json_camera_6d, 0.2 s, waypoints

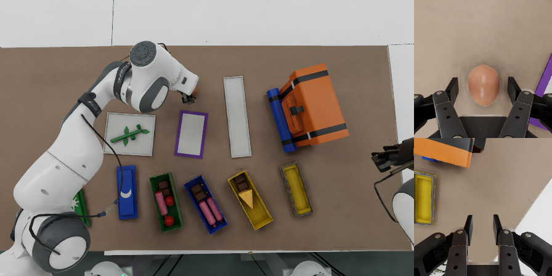R 468 41 601, 13 5 99, 87 -49 -9, 32. L -63 -185 872, 26 6 96, 25 96 -12, 66. Camera 870, -1 -12 -99
{"right": {"position": [0.468, 0.041, 0.601], "rotation": [-0.479, -0.871, 0.107, 0.868, -0.489, -0.087], "gripper": 0.032}, "left": {"position": [-0.063, -0.185, 0.872], "rotation": [0.932, -0.271, -0.240, 0.248, 0.961, -0.123], "gripper": 0.066}}

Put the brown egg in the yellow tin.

{"right": {"position": [0.468, 0.041, 0.602], "rotation": [-0.484, -0.868, 0.107, 0.866, -0.493, -0.080], "gripper": 0.032}, "left": {"position": [-0.064, -0.184, 0.870], "rotation": [0.931, -0.281, -0.235, 0.258, 0.958, -0.122], "gripper": 0.066}}
